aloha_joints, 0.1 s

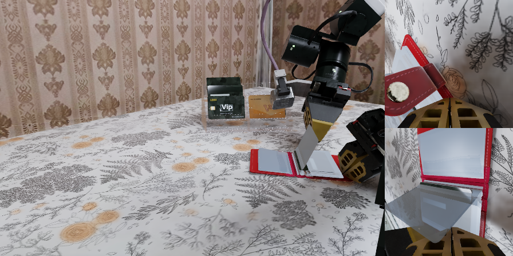R joints 36 108 60 -25 -40 11, 234 -4 44, -20 64 -74, 44 -61 -66, 0. L joints -77 96 38 -14 -35 31, 156 37 13, 61 -13 -78, -76 16 -62, 0. Camera -8 536 228, 69 -65 -30, -69 -73 0
[-1.351, 1.679, 0.671, -0.240, -0.603, 0.533, 0.00, 0.632, 1.886, 1.052, -0.445, -0.696, 0.193, 0.00]

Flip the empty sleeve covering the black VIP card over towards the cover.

[-1.348, 1.698, 0.660, -0.236, -0.599, 0.536, 0.00, 0.632, 1.904, 1.150, -0.555, -0.683, 0.198, 0.00]
